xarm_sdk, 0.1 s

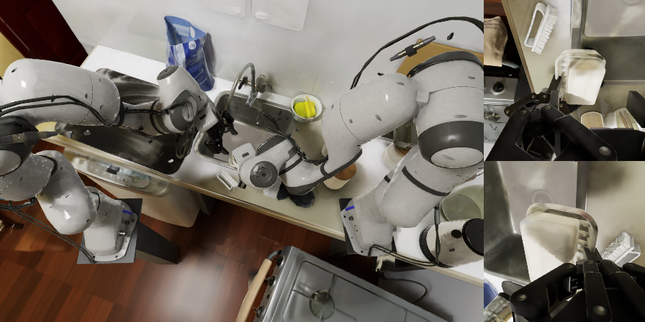R 150 -21 103, 41 13 -90, -87 35 -34, 3. L 220 27 182, -18 -47 -87, 93 -37 0, 80. Camera -245 -2 1070, 41 -1 -91, -2 -100 0
right.set_servo_cartesian([150.4, -20.8, 103.3, -159.2, 14.9, -106.5])
right.set_gripper_position(27)
left.set_servo_cartesian([219.6, 26.8, 181.5, 179.8, 30.0, 68.2])
left.set_gripper_position(769)

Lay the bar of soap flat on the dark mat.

right.set_gripper_position(5)
left.set_servo_cartesian([214.5, 12.9, 160.0, 181.5, 29.9, 69.0])
left.set_gripper_position(765)
